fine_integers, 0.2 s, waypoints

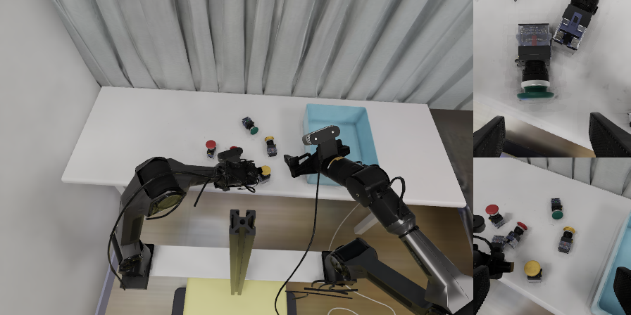R 236 -168 294, 71 37 -60, 46 -89 -1, 101. L 266 17 63, 39 14 -91, 38 -92 3, 64. Camera -184 7 922, 53 1 -85, 4 -100 1
23588,-16835,29365,-25628,-6108,-12707,10060,26601,1704,6338,-29550,-6000,-6519,6410

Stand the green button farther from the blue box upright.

23577,-16855,29383,-25627,-6108,-12707,10060,26519,2690,6932,-29225,-5999,-6667,6384
